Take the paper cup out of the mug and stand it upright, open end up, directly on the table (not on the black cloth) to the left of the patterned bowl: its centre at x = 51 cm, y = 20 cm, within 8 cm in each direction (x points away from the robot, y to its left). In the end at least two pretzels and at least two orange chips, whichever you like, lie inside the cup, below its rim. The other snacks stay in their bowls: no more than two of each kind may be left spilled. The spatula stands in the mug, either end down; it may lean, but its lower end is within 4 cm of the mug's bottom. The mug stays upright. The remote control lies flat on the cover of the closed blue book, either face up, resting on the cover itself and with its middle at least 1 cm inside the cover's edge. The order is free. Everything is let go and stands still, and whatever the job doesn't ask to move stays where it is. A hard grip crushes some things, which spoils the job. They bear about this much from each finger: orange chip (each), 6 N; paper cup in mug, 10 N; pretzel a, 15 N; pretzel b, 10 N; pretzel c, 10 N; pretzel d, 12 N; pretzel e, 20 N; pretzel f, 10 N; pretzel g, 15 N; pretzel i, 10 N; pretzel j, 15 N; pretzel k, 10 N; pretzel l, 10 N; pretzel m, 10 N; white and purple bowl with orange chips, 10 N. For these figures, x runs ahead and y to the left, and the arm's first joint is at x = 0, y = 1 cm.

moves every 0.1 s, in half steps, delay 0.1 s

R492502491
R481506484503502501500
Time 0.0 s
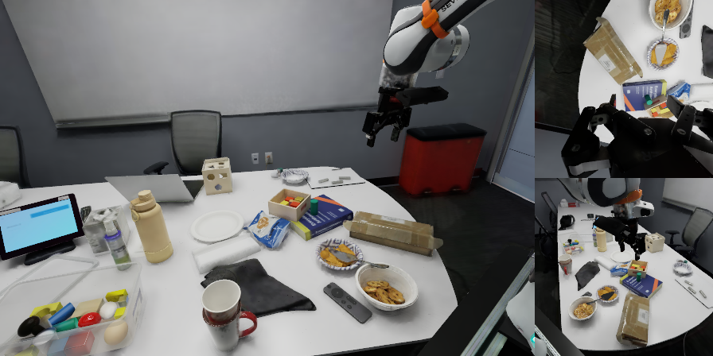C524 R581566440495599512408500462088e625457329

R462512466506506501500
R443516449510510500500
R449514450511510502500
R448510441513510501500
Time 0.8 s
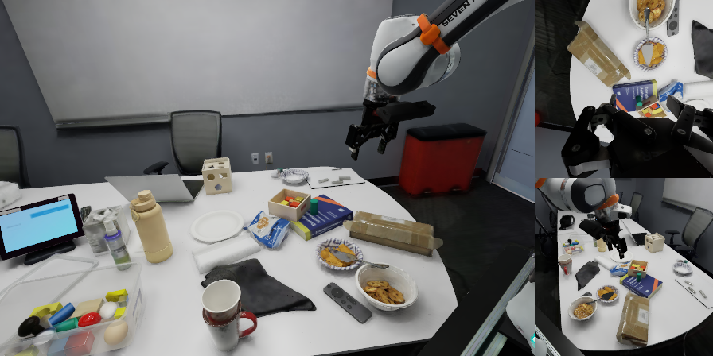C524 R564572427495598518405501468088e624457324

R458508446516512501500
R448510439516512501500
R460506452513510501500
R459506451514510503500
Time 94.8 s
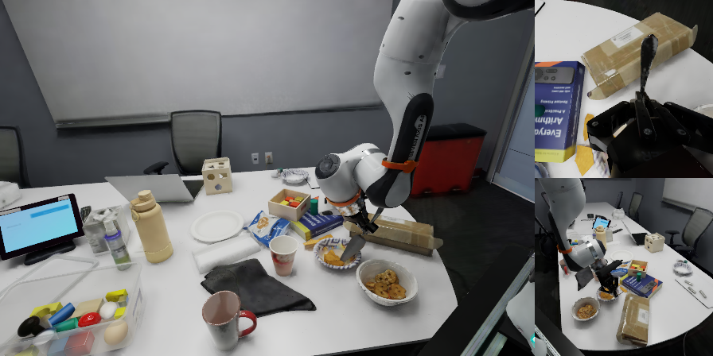C524 R571634427543584532547509412007e585477368

R498528489481496532493
R497524488482494530493
R495520489485494525493
R495518489485494525493
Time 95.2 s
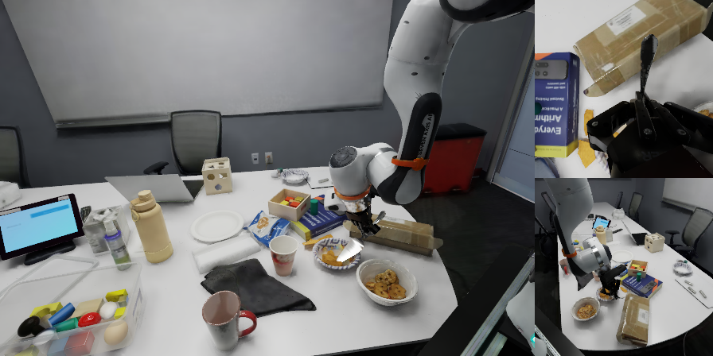C524 R571638426531592525546509412007e589478372

R492518488485494525493
R495514489486494522493
R496512491488494518493
R495510489490496517493
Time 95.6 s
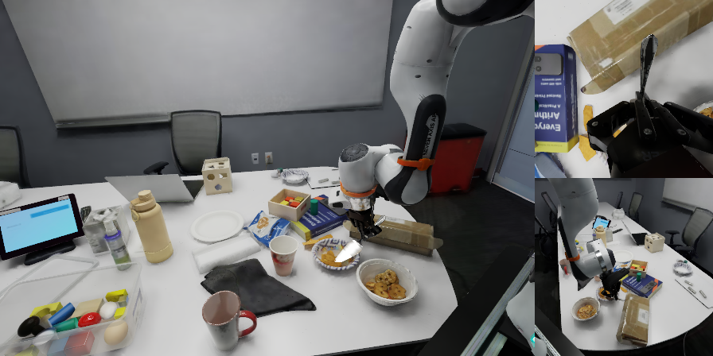C524 R571640426523595521546509412007e591479375

R492506488492496513493
R492502488492496510493
R492500488494496509493
R492498488495496506493
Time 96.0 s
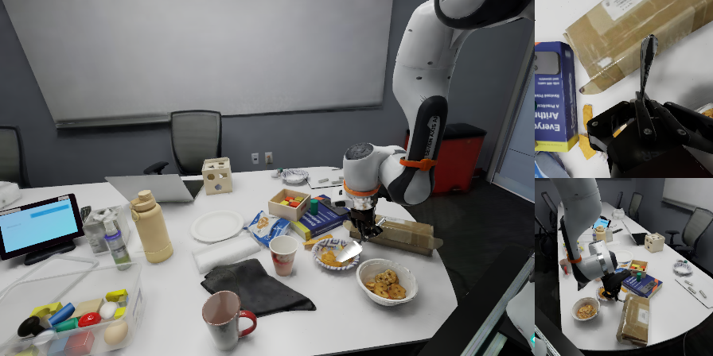C524 R570641426520596520546509412007e592479376

R495498489495496506493
R495498489496498505493
R498498489496498505493
R498498489496498505493
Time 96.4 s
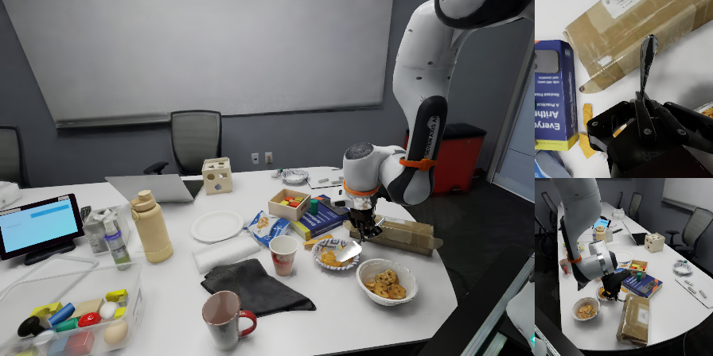C524 R570641426519596519546509412007e592479376

R498498489496498505493
R498498489496498505493
R498498489496498505493
R499498491496496505493
R499496496
R503496501
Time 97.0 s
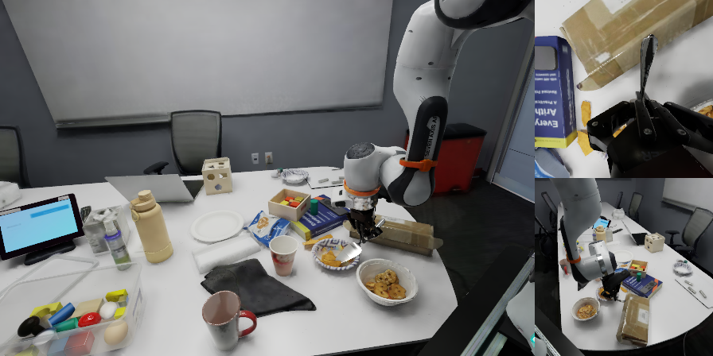C524 R569642425517597518547508412007e592479377

R504494502
R504494502
R504494502
R503494501
R501494502
R504494502
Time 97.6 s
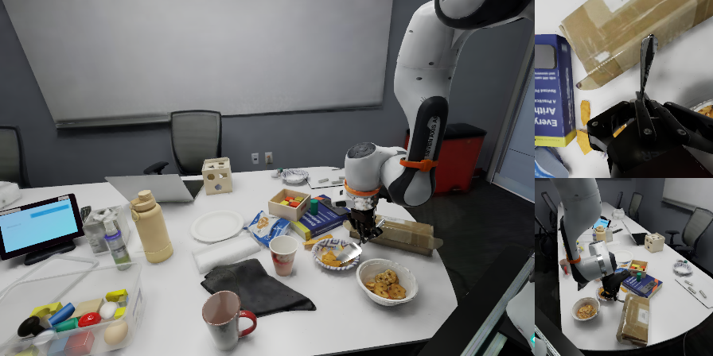C524 R569642425517597518547508412007e592479377

R502494503
R504494502
R504494502
R501494502
R501494502
R501494502
R500492500
R494494499499500503493
R491494497497502507493
R485500496495502511493
R482504495493500515493
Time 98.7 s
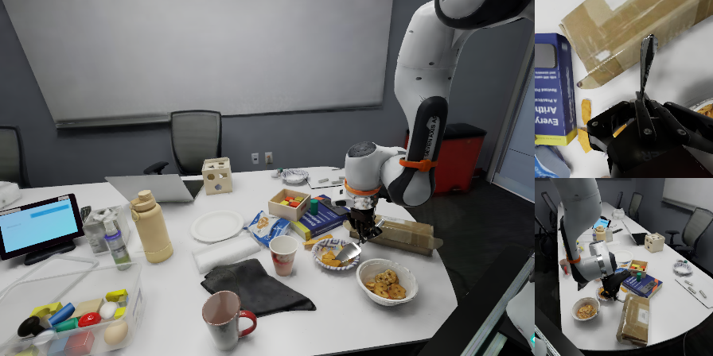C524 R568642425514598517546508412007e593479377

R481508494491500518493
R481512494489500520493
R480510492490500517493
R479506490491500516493
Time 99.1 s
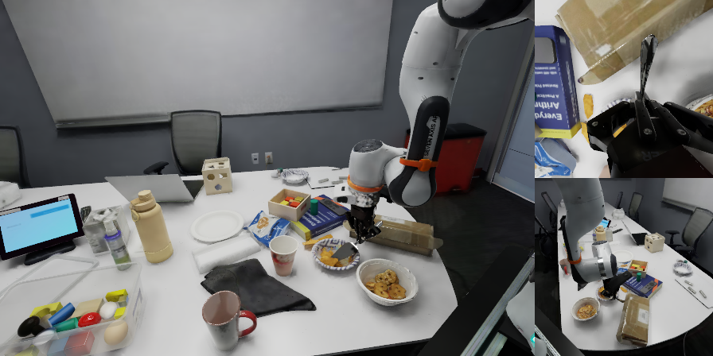C524 R566642425506599512545509411007e596480380

R478500489493498512493
R479494488496498508493
R482492488492498513493
R486488490489500520493
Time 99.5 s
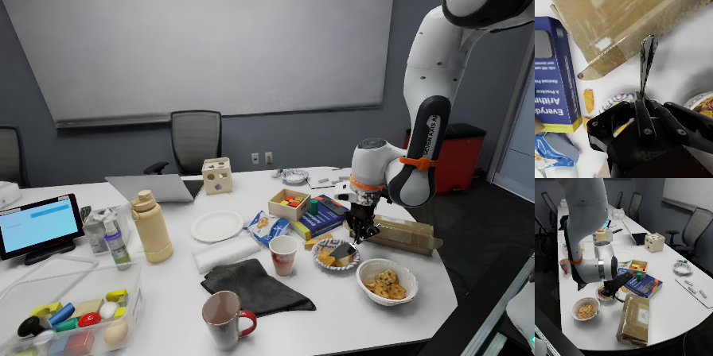C524 R563642424500600510545508411007e601480382

R494486495489500522493
R502488496490500521493
R502494496493500515493
R496498491496498508493
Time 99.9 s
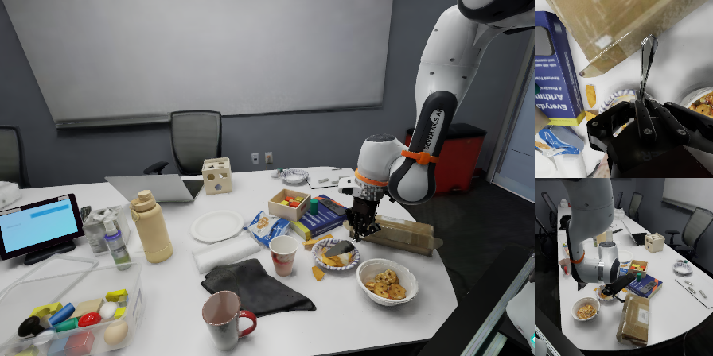C524 R564640424491599505544509410007e609480385

R488502489
R483504490
R484504491
R488504493
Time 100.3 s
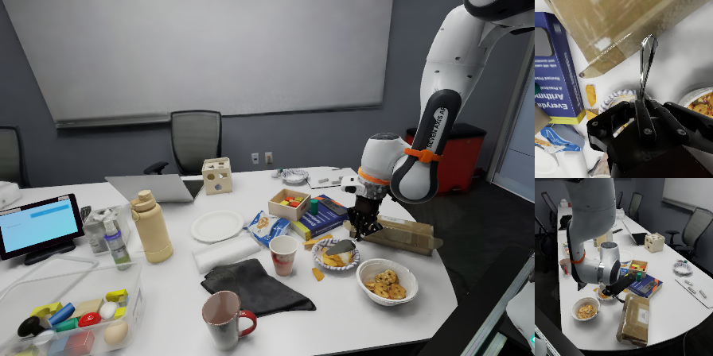C524 R564639424490599505544509411007e612480385

R491504494
R491504494
R491504494
R491504494
R491504494
R494504495
R495504496
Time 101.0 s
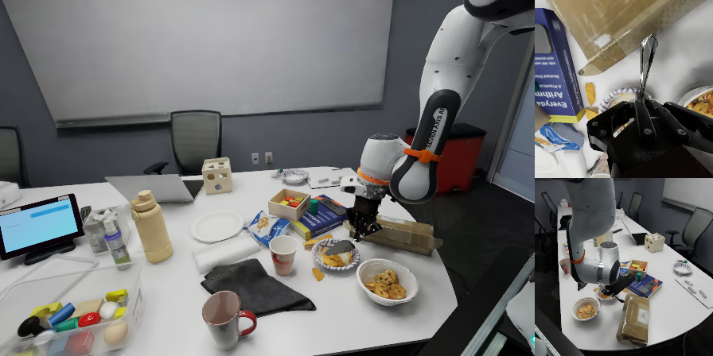C524 R563639423489599504545508411007e611480385

hold
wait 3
R494494499
R489488495497500499493
R480472485495500496493
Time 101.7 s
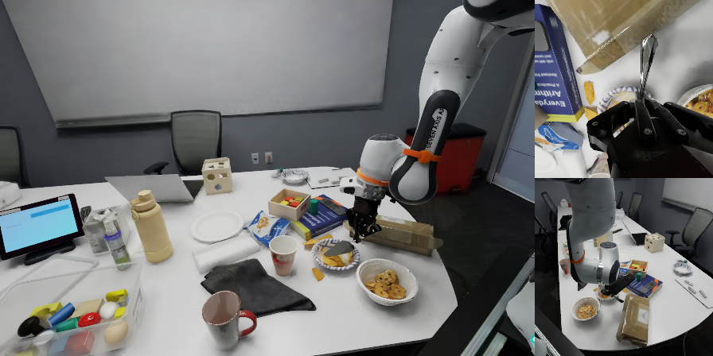C524 R562639422488599504544508411007e612480385

R474458476493500493493
R466444465492498488493
R460434459494498487493
R454438451495498486493
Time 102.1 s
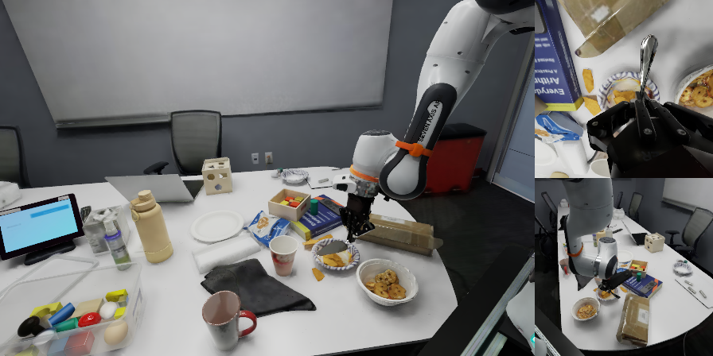C524 R554634418488599498544504410007e613478383

R453448445498498487493
R469464455499498488493
R469476455502502489493
R468484457502504489493
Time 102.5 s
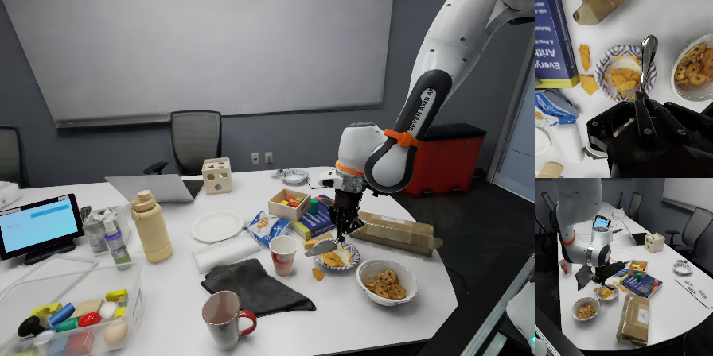C524 R545629411490599496547501412007e611475379

R465486456504504488493
R476486468505504489493
R480484478505506489493
R485484489505506489493
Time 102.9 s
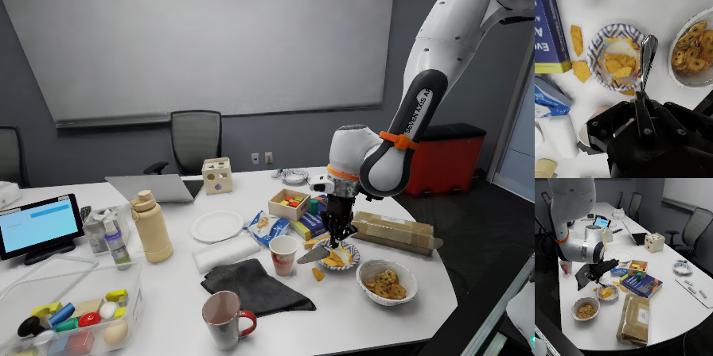C524 R538629404491599495547500412007e607474378

R487486492505506489493
R485486493506506491493
R487486495506504491493
R491488497506504491493
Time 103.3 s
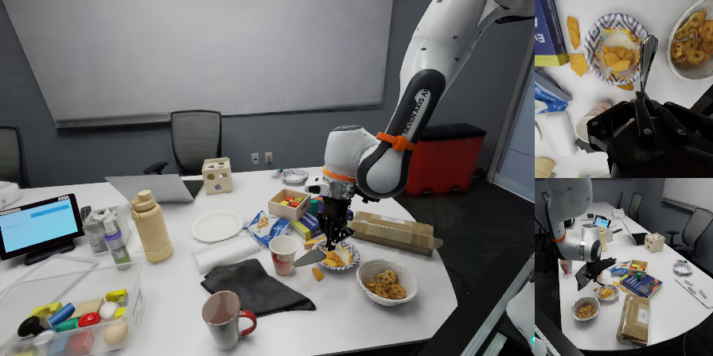C524 R535628401491600495547500412007e605474377

R493488497506504491493
R494488499506506491493
R493488500506506491493
R498488504506504491493
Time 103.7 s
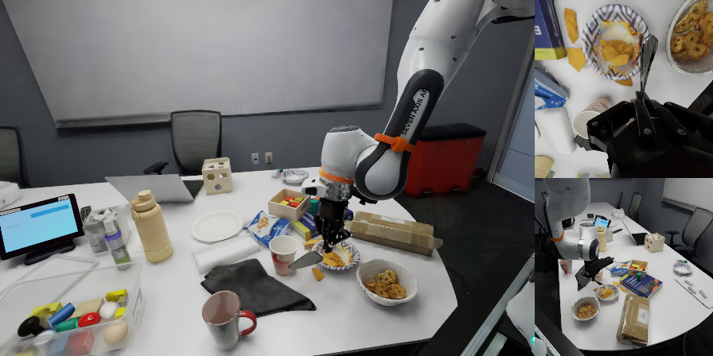C524 R533628399491600495547500412007e604474376

R500488507506504491493
R504488509506504491493
R507490510506506491493
R507490510506506491493
R507490510506504491493
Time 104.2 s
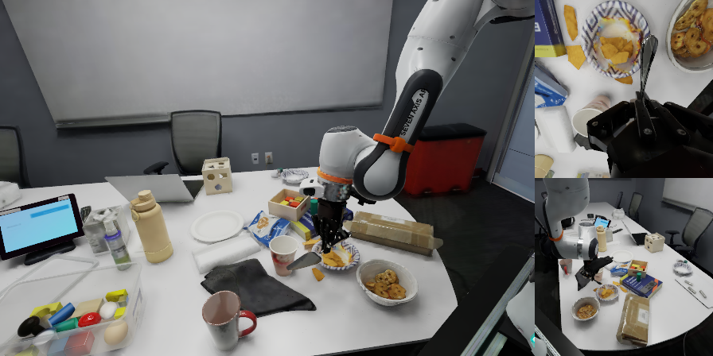C524 R532628399491600495547500412007e603474376

R507490510506504491493
R508490512506504491493
R508490512506504491493
R507490510506504491493
R507490510506504491493
R507490510506504491493
R507490510506504491493
R508490512506504491493
R507490510505504494493
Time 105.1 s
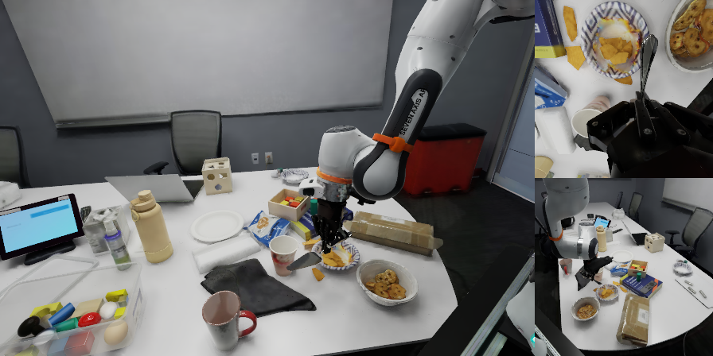C524 R532628399493600496546500411007e603474375

R506492508504502495493
R507496507
R506498505
R506498505
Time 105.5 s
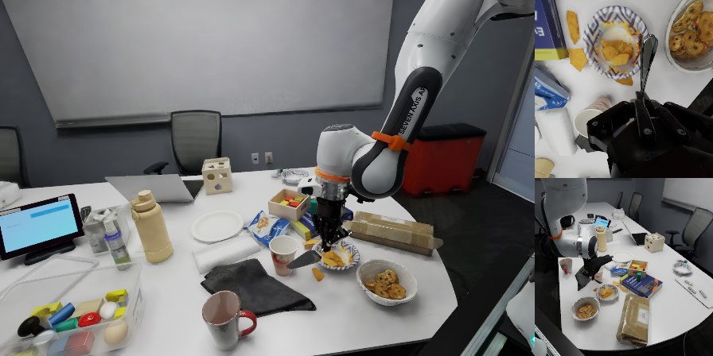C524 R532627399494600497546500411007e603473374

R506498505
R505498504
R505498504
R505498504
R505498504
R505498504
R503498505
R503498505
hold
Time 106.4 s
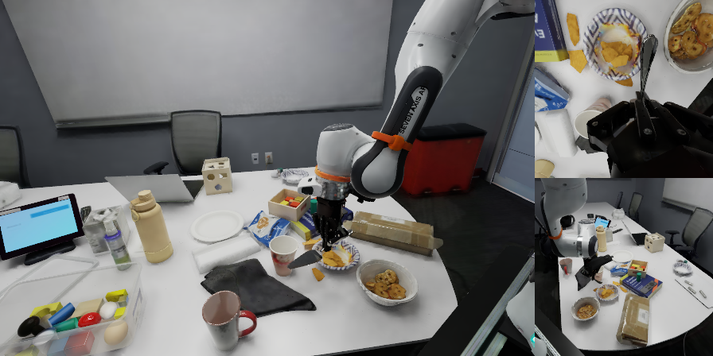C524 R533627400495600497545500411007e603473374

hold
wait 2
R505500511
R509498520504498499493
R522494546506498498493
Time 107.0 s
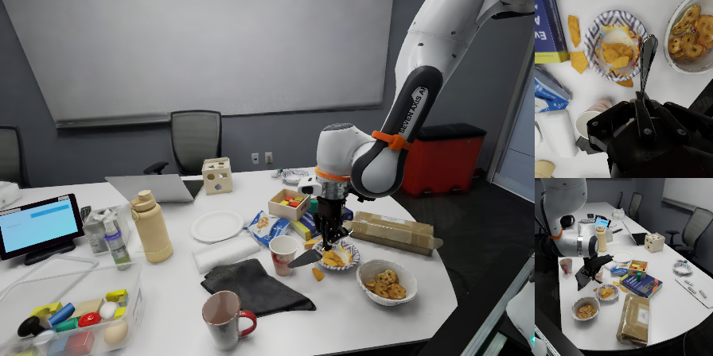C524 R533626401495600498545500411007e603473374

R532492565508496497493
R540490579508494497493
R544488589508492497493
R544490586506490498493
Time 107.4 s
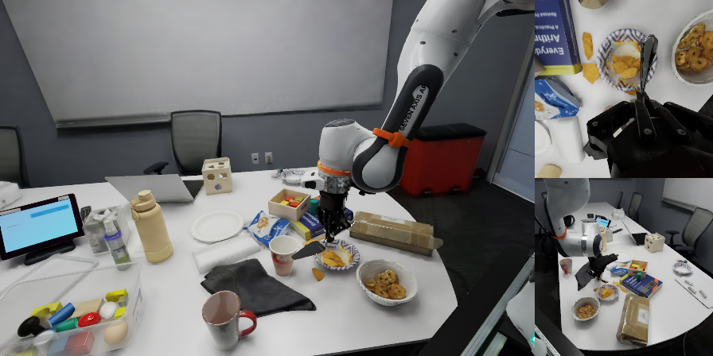C524 R538625411497600503545504411007e605472374

R544492586506490498493
R543494584508488497493
R540496579507488495493
R541498581507488493493
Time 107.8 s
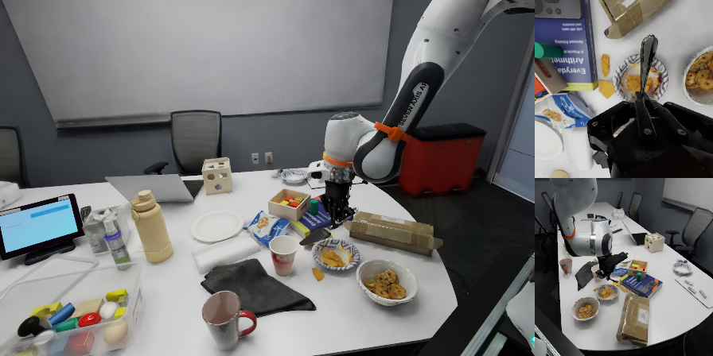C524 R545623425499600508547507412007e607472375

R539500582508488490493
R538504580508486490493
R537512582508486487493
R535518583509484484493
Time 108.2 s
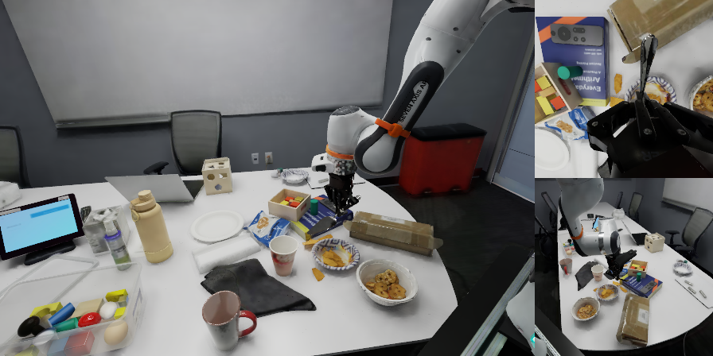C524 R552620438505599514551510414007e608473376

R530524579508484483493
R527532578505486479493
R524538573504488478493
R518540565502490479493
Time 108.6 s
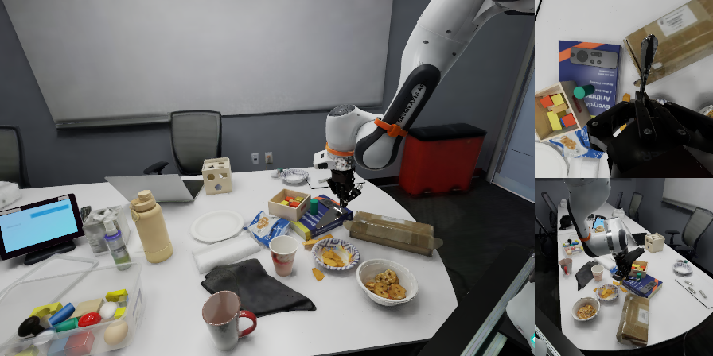C524 R559620450516596521557509418007e607475379

R512548553496494481493
R508550540494498480493
R505552533490500482493
R501550523490500485493
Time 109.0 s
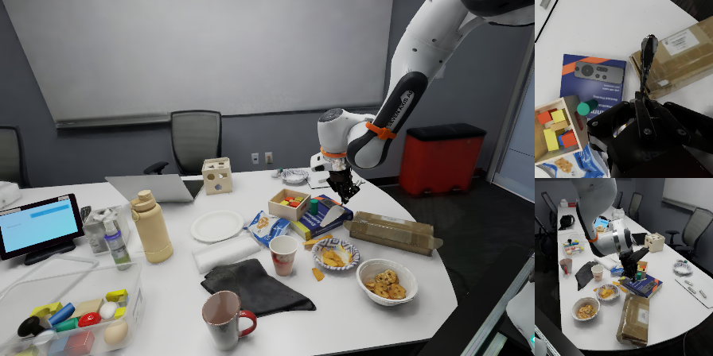C524 R562623457526594522557503418007e604479383

R499550516488500486493
R498550508487500487493
R498550504485502489493
R497550499483502490493
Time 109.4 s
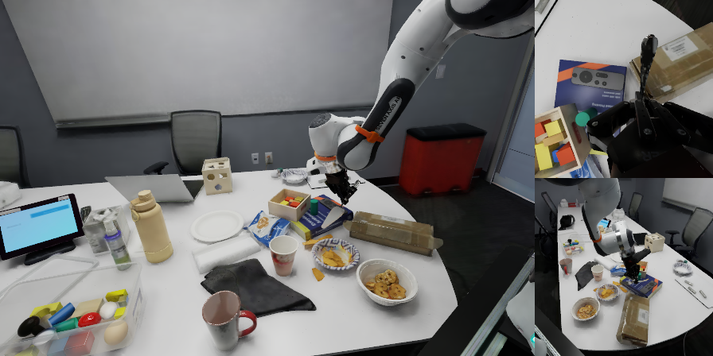C524 R563625460534592520555498417007e601484386

R496548498482504491493
R496548498483502492493
R495542496485500496493
R495540493487498499493
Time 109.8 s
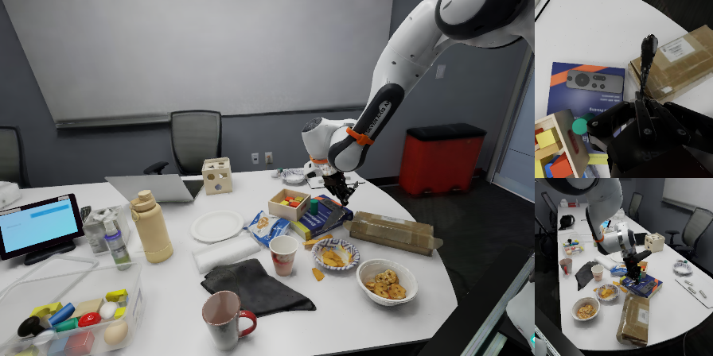C524 R563628461539591516553492415007e599487388

R496534491487498502493
R497532488487498502493
R497530488488498501493
R497530488488498501493
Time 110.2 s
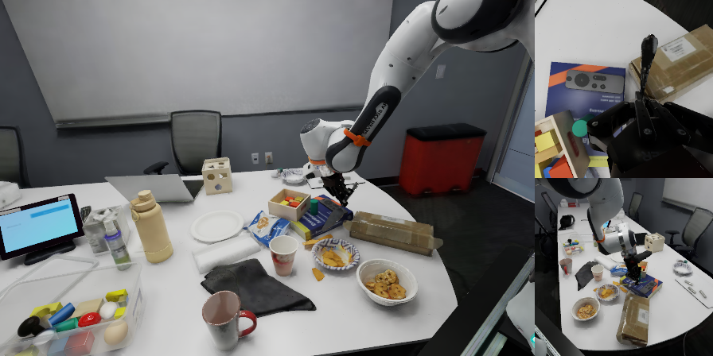C524 R563628461540591515552492415007e598488389

R497530488488498501493
R497530488488498501493
R497530488489498502493
R498530487488496503493
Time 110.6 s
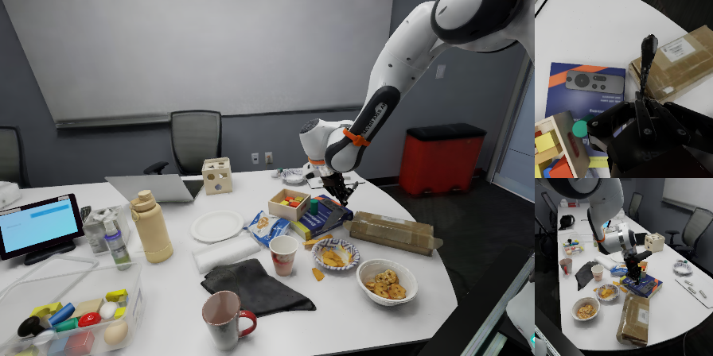C524 R563628461540590515552491415007e598488389

R497530485488496503493
R497530485488498503493
R497530485489498502493
R498530487489498502493
R498530487489498502493
R498530487489498502493
R497530488489498502493
R495530486489496502493
R498528489489496502493
R497524492492498503493
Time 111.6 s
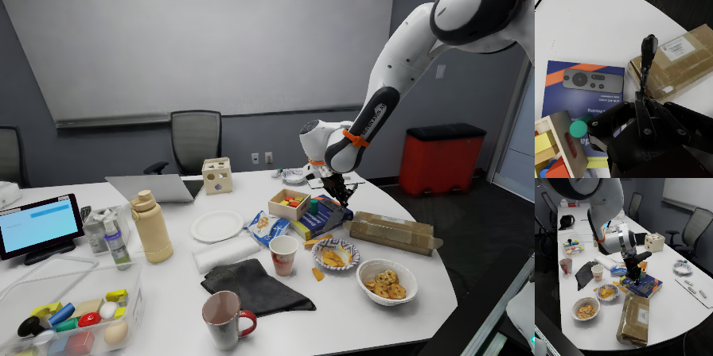C524 R563629461540591514552490415007e598489390

R495520493492498503493
R495520493492498503493
R495518493492498503493
R495520493492498503493
R495520493492498503493
R495522493492498503493
R494524492492498503493
R493532490491498504493
R490538490491498504493
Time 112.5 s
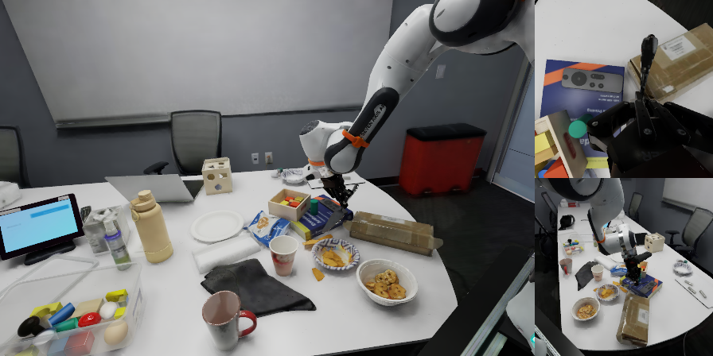C524 R563630460540591513552489415007e598490390

R490542490492498506493
R489542491490498507493
R487540492490498507493
R485540493491496508493
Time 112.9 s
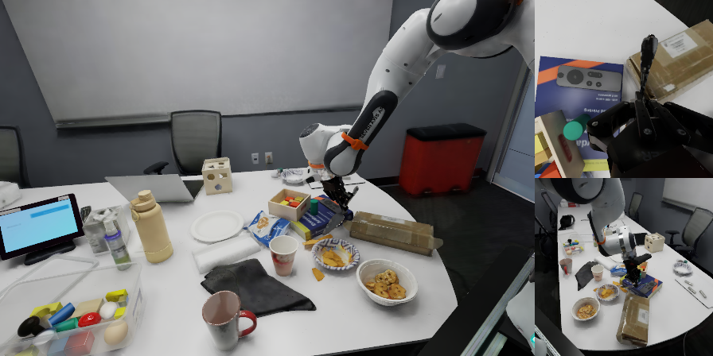C524 R563633460540591511552488415007e598491391

R485540493491496508493
R485536493493496507493
R487532495493498507493
R488528496493498507493
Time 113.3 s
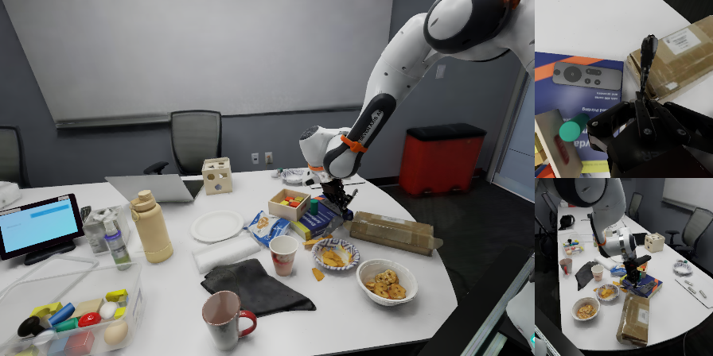C524 R562635459540591511552487416007e597492392

R488526496495498506493
R489524495495496506493
R489522495495496506493
R491522494495496506493
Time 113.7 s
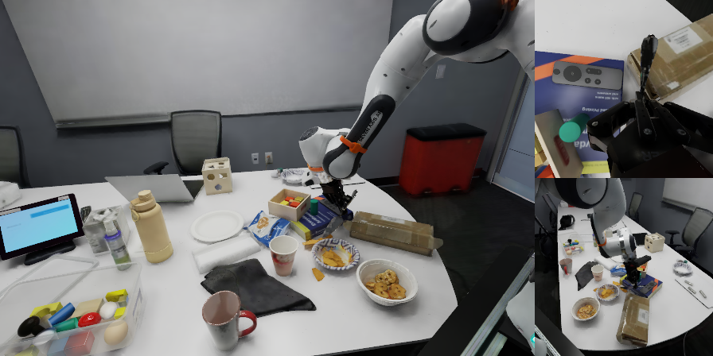C524 R562635459539591510552487416007e597493393

R491522494495496506493
R491522494495496506493
R491522494495496506493
R491522494495496506493
R492520496495498506493
R496514498
R498506501
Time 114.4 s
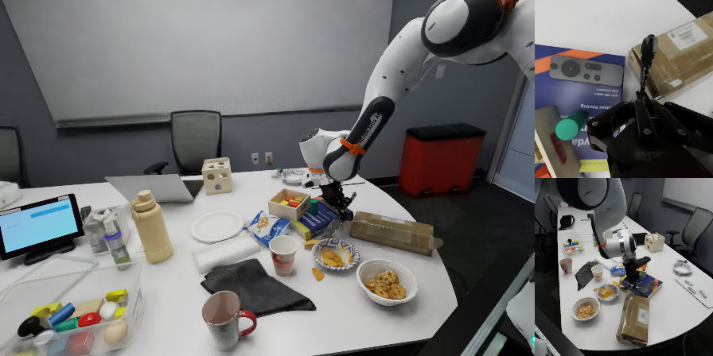C524 R561638458537592509554487417007e597494393

hold
hold
hold
hold
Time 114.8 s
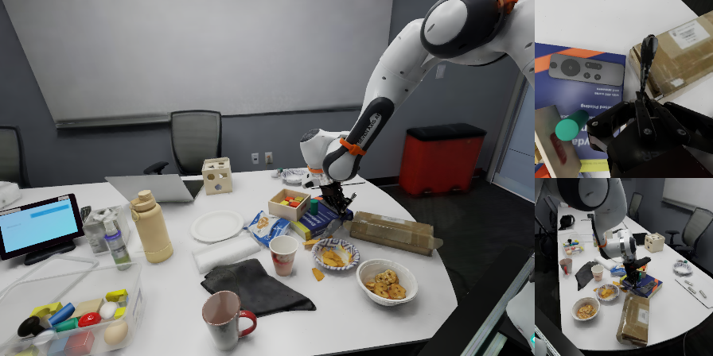C524 R561638459537593509554487417007e597494393

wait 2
R498502497
R498502497
R497502495
R495502496
R491504494501500504493
R489506491500500507493
